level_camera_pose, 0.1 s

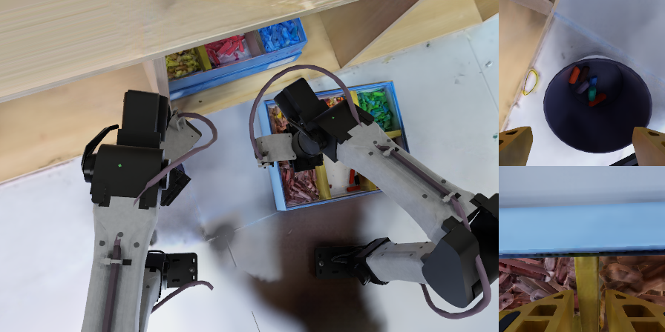R 233 735 125, 5 100 1, -19 0 98, 20. L -57 648 72, 1 99 13, 78 8 -62, 70. Camera 794, 18 98 12, 98 -18 0
R558684281505600501481500598020 L486662268501599513578508438070

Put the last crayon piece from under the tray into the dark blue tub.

R558684282505600502481499598040 L486662268501599514578508438070
